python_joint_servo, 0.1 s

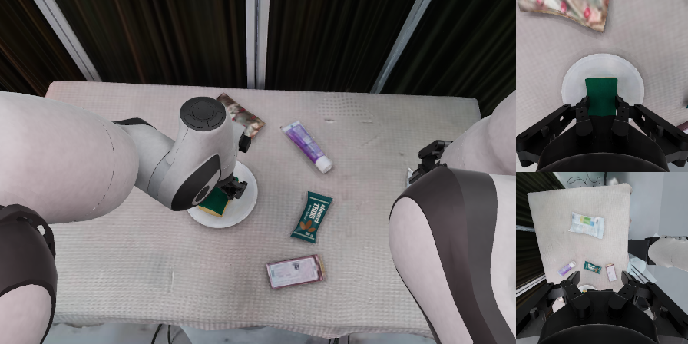R joints 0 -42 1 -152 1 113 46, 340 -247 333, 5 0 -100, -100 1 -5, 85. L joints -7 21 -12 -137 13 157 -54, 461 79 34, -1 1 -100, -35 -94 -1, 48. Camera 173 -21 848, 38 2 -92, 6 -100 1
right.servo_j([-0.006, -0.727, 0.013, -2.661, 0.010, 1.981, 0.796])
right.gripper.move(0.085)
left.servo_j([-0.125, 0.373, -0.209, -2.391, 0.221, 2.734, -0.945])
left.gripper.move(0.048)

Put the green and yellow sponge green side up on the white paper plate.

left.gripper.move(0.085)
